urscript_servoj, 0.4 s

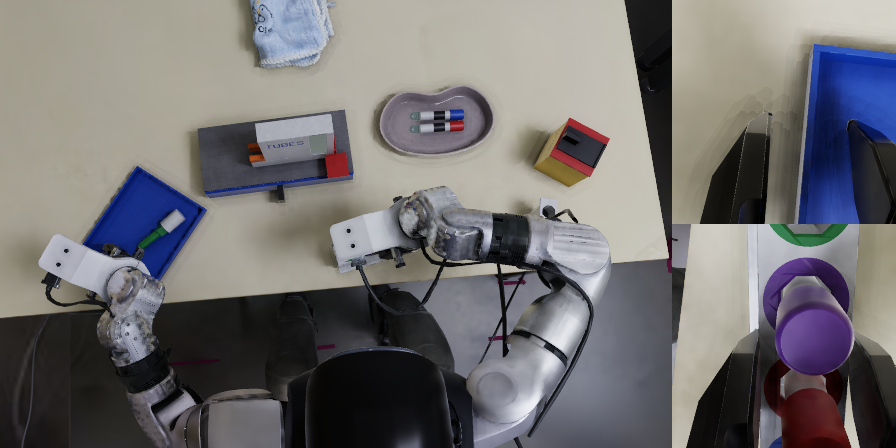R joints -76 -51 71 -26 35 57 49, 215 -44 46, -8 33 -94, 98 21 -1, 30. L joints 0 36 32 -14 -82 52 69, 225 381 23, 39 55 -74, 83 -56 2, 30. Camera 114 31 921, 15 -1 -99, -7 -100 0
servoj([-1.3271, -0.8930, 1.2457, -0.4542, 0.6068, 0.9883, 0.8606]) # right
rq_move(160) # right
servoj([-0.0039, 0.6218, 0.5580, -0.2415, -1.4382, 0.9020, 1.2011]) # left
rq_move(161) # left

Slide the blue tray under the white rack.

servoj([-1.3477, -0.9086, 1.2250, -0.4769, 0.6243, 1.0136, 0.8730]) # right
rq_move(207) # right
servoj([0.0046, 0.6233, 0.5271, -0.2197, -1.3987, 0.9020, 1.1506]) # left
rq_move(160) # left
